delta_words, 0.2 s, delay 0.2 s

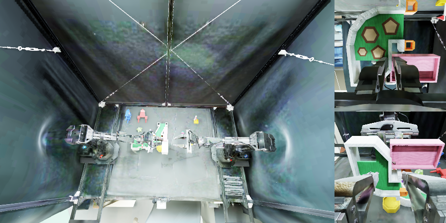R 76 991 264, -98 20 2, 2 -1 100, 33. L -6 1001 266, 98 21 -2, 2 -1 100, 6. Camera 1226, 2 90 45, 100 -2 0

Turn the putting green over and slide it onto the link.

R left 17 down 3 near 2 tipnear 1 open 1 L down 6 away 2 tipaway 0 close 6
